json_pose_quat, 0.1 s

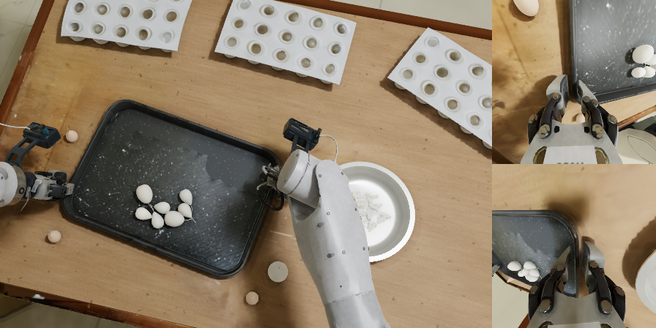R 491 5 22, 25 27 -93, -14 -94 -31, 16. L 385 424 22, 33 -34 -88, -14 -94 31, 16. Camera 140 -14 1111, 33 7 -94, 22 -97 0
{"right": {"position": [0.491, 0.005, 0.022], "rotation": [0.147, -0.979, 0.089, -0.114], "gripper": 0.016}, "left": {"position": [0.385, 0.424, 0.022], "rotation": [0.167, 0.969, -0.039, 0.177], "gripper": 0.016}}

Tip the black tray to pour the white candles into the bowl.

{"right": {"position": [0.492, 0.005, 0.017], "rotation": [0.147, -0.979, 0.090, -0.113], "gripper": 0.000}, "left": {"position": [0.385, 0.421, 0.017], "rotation": [0.167, 0.969, -0.039, 0.178], "gripper": 0.000}}
